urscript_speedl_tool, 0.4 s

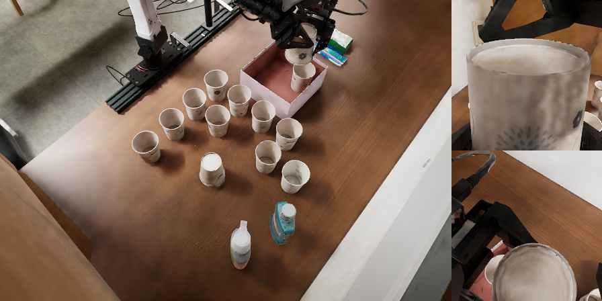R 189 568 616, 81 59 4, 5 0 -100, 91. L 192 624 617, -46 2 -89, -89 -3 45, 66. Camera 871, 0 89 46, 100 0 0

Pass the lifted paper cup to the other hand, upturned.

speedl(in_tool([-0.010, -0.011, -0.107, -0.05, 0.03, 0.03]), a=5) # right
rq_move(9) # right
speedl(in_tool([0.001, 0.004, 0.002, 0.00, 0.00, 0.00]), a=5) # left
rq_move(93) # left
